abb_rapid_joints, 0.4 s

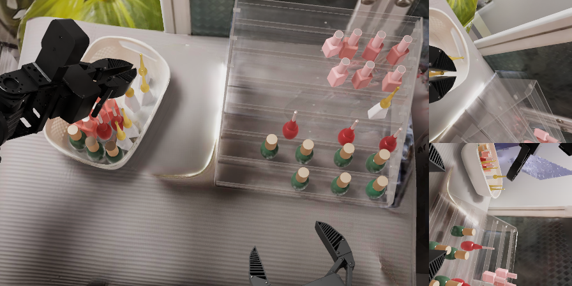R joints 34 -35 24 -144 -13 18 -16, 335 -68 147, 88 42 -23, 43 -90 0, 94. L joints -40 54 -35 -107 52 52 -16, 565 186 156, 55 -54 -63, -71 -71 -1, 6. Camera 150 18 1026, 33 2 -94, 7 -100 0
T_ROB_R: MoveAbsJ [33.9,-34.7,24.3,-144.5,-12.8,17.8,-16.0], vmax, fine, tool0;
T_ROB_R: g_MoveTo 94.3;
T_ROB_L: MoveAbsJ [-40.2,54.2,-35.0,-107.1,51.7,52.3,-16.4], vmax, fine, tool0;
T_ROB_L: g_MoveTo 6.0;

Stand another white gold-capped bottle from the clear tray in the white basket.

T_ROB_R: g_MoveTo 94.2;
T_ROB_L: MoveAbsJ [-35.8,51.8,-34.8,-104.7,46.5,48.8,-18.2], vmax, fine, tool0;
T_ROB_L: g_MoveTo 0.0;
